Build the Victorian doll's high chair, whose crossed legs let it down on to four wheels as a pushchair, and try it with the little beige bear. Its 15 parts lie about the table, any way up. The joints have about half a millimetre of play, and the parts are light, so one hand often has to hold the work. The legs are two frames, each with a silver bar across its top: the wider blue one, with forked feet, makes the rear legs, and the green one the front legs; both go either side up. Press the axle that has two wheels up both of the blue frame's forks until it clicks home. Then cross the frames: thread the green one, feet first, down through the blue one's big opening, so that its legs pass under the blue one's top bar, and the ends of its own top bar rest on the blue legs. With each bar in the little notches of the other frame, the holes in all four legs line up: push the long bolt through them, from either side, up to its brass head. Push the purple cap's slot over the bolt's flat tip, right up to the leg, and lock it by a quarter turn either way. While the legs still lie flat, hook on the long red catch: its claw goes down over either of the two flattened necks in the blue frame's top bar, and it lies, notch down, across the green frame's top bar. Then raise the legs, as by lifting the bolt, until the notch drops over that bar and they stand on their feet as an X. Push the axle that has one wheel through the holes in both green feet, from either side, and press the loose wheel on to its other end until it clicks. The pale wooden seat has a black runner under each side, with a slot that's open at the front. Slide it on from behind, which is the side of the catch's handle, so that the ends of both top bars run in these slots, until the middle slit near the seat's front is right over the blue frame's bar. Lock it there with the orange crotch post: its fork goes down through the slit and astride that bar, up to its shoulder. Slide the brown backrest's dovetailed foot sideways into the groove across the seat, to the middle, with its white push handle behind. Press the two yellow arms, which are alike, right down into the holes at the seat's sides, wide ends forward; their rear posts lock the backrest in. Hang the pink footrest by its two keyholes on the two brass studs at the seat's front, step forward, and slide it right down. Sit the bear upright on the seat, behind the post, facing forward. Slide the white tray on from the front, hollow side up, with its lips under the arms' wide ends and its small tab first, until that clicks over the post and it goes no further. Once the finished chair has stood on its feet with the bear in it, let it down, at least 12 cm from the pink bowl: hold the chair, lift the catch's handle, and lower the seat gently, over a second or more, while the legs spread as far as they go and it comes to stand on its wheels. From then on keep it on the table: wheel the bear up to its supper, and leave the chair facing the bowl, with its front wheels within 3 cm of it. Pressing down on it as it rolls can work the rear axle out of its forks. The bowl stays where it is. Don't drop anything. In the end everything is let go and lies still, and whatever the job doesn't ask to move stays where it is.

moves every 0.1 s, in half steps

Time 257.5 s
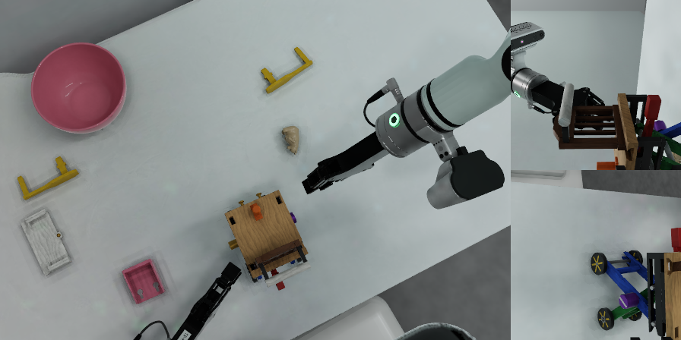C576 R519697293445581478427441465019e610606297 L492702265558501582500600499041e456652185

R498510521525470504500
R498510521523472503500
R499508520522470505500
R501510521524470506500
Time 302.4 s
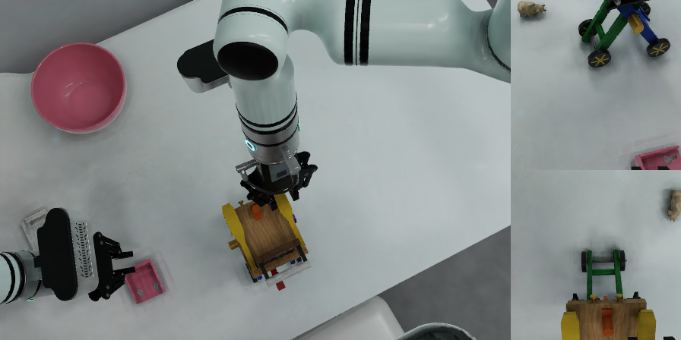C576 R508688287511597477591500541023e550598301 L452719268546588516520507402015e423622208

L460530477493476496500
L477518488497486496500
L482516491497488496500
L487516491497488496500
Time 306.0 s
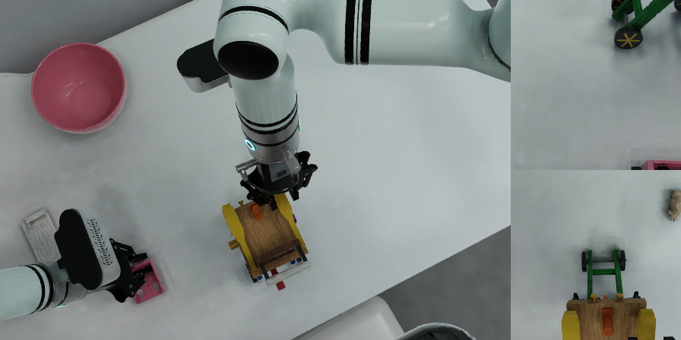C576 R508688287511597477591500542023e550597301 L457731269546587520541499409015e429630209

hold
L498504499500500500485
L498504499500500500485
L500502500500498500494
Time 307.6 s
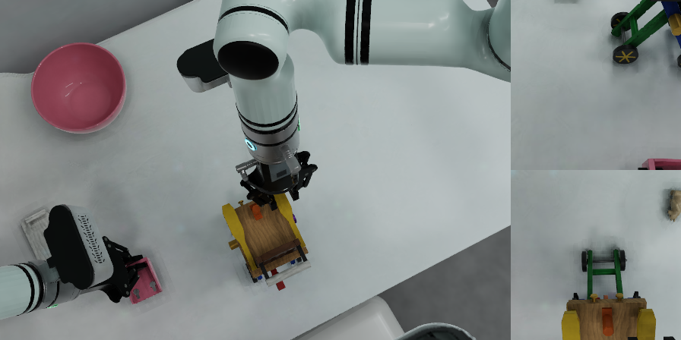C576 R508688287511597477591500542023e550597301 L457722269546587521542499409005e424625205

L492464498
L494466499
L495468502
L495474502
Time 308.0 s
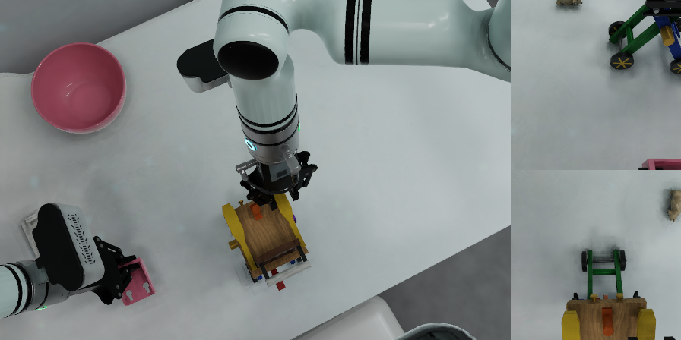C576 R508688287511597477591500542023e550597301 L456716268545587520542499409005e421621203

L496478503
L496480503
L499480502
L498480504
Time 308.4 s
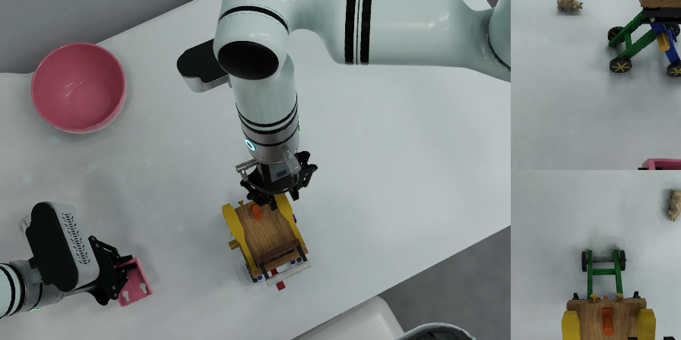C576 R508688287511597477591500542023e550597301 L455713268545587520542499409005e420619203

L498480504
L498486504
L500492504
L501496503
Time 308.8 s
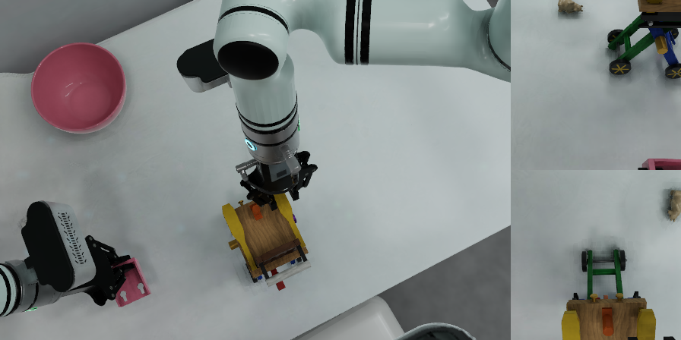C576 R508688287511597477591500542023e550597301 L455711268545587520542499409005e419618202

L501496503
L500494504
L500496504
L501496503
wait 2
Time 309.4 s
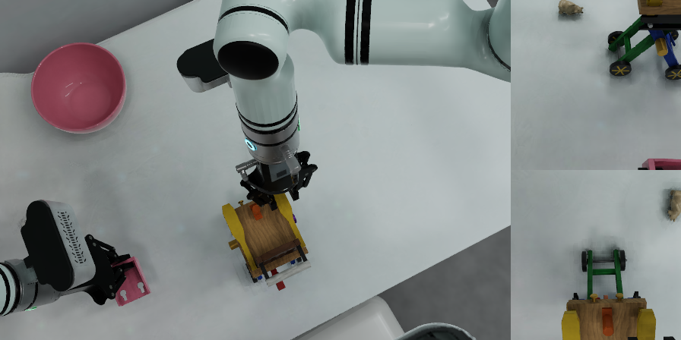C576 R508688287511597477591500542023e550597301 L455711268545587521542500409005e419618202

L498500504e500500504
L491498513500498500496e503500508
L480496526502492501496e503500513
L471492539502488501496e504500518
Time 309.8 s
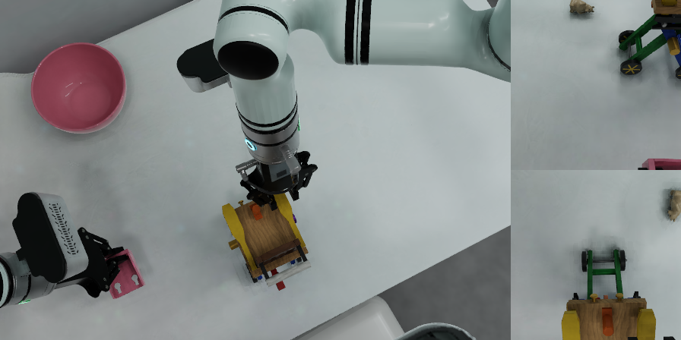C576 R508688287511597477591500542023e550597301 L452710271544587523545500411005e419618204

L463488551501486503496e505498525
L458482561503482504496e507496530
L457478568504478502496e509496531
L453474570504476500496e510496537
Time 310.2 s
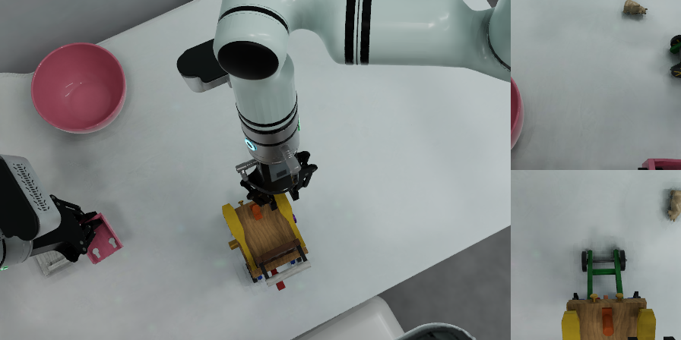C576 R508688287511597477591500542023e550597301 L442706284539587530557503418005e421617210

L451470574504474497496e515494541
L453468575503472495496e517492547
L457464575504470493496e518490548
L466462570503468490496e521488547
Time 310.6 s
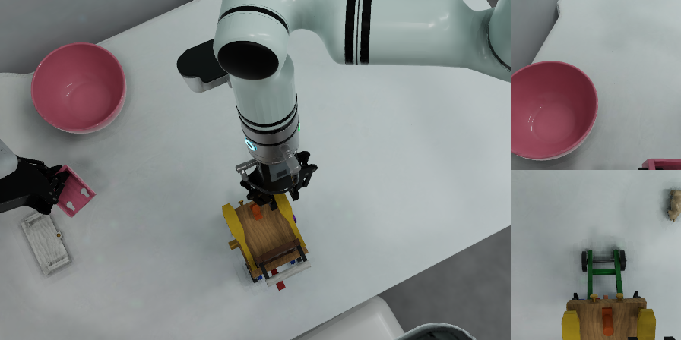C576 R508688287511597477591500542023e550597301 L432699299535585540574502432005e424615219

L473462567500466487496e524486550
L481466560499468484496e529484553
L492468555498468481496e530484551
L503470547497468479496e532482548
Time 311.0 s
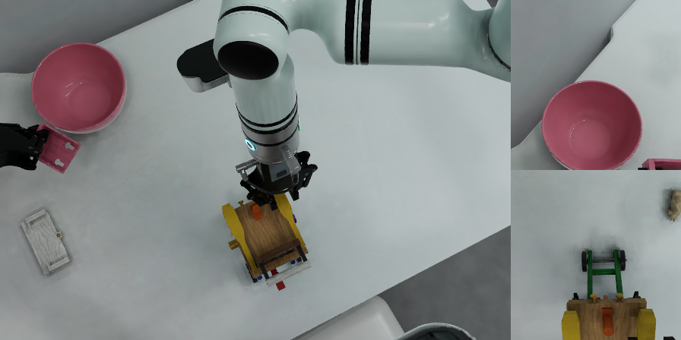C576 R508688287511597477591500542023e550597301 L428692311534581548588492452005e429612228

L516474539497468476496e535482547
L527482531494470472496e539480547
L536488523492474471496e550474557
L548492516490474470496e558468563
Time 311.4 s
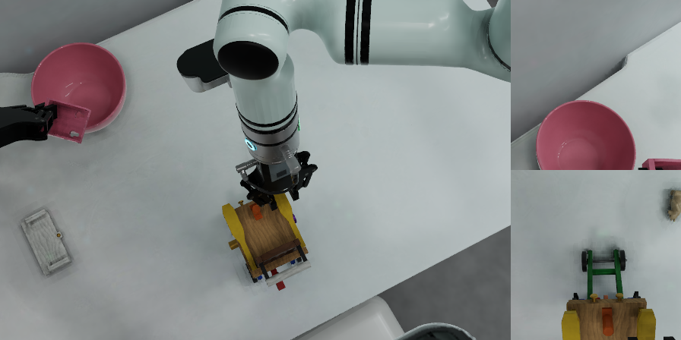C576 R508688287511597477591500542023e550597301 L433688317538576553592472473005e432610233

L561494508489476470496e565462567
L569500497489478470496e580450577
L578508479483480467496e611440604
L582514472477474461496e644442627
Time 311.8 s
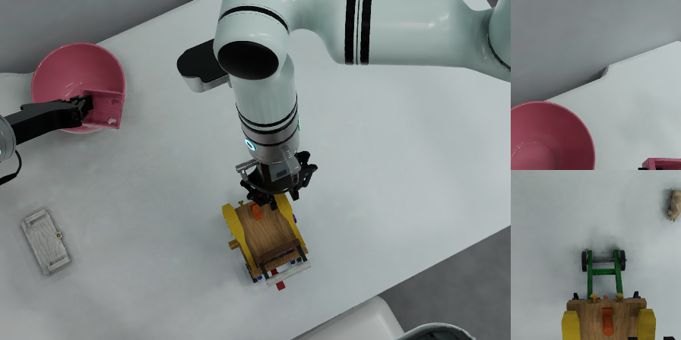C576 R508688287511597477591500542023e550597301 L446686318546571553588455485005e428606230

L591516466472470459496e667450639
L585516460473476464496e687464644
L579504468480486474496e707474653
L571500471484488478496e726476664
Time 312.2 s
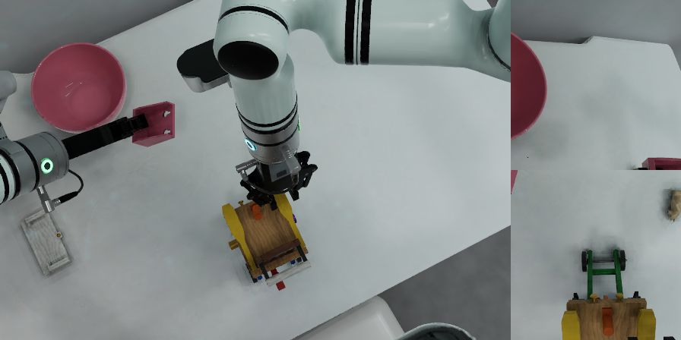C576 R508688287511597477591500542023e550597301 L464688312555568549575434507005e426601228

L569502470486492479496e740476672
L560502470487494482496e755476679
L552502473488494485496e766470687
L544500475490496488496e773468691
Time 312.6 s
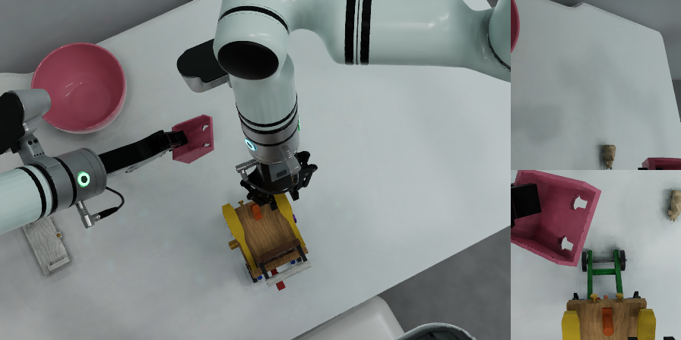C576 R508688287511597477591500542023e550597301 L476688306561565545566427517005e425600227

L529502483493496492496e779466693
L514502489496498495496e782466695
L505500496e783466698
Le783466698
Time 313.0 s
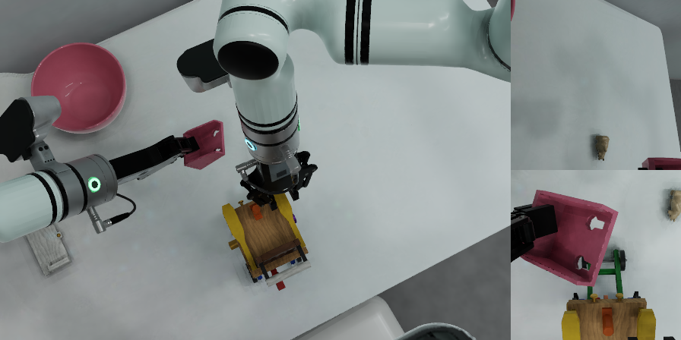C576 R508688287511597477591500542023e550597301 L479688304562565544564425520005e424600226

Le783466698
Le783466698
Le783466698
R493494505501514503534 L499522497
R484490510502530505534 L499544497
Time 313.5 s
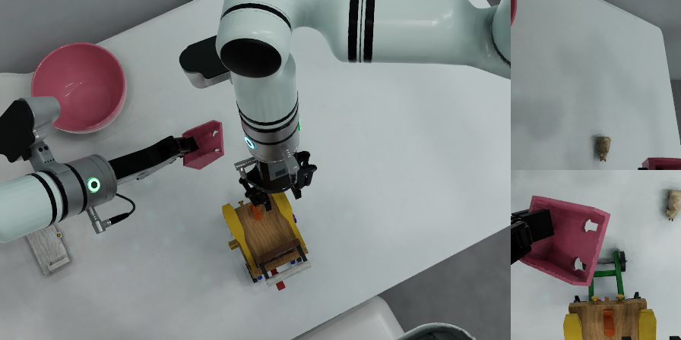C576 R507687287508597477594500535043e551597301 L478690304562565545564425519005e425602227

R483492512501534507523 L512562504
R486494511499532506505 L525568513
R492496507500522504500 L528552512e529564506
R489496508500524504500 L519526503e513542493
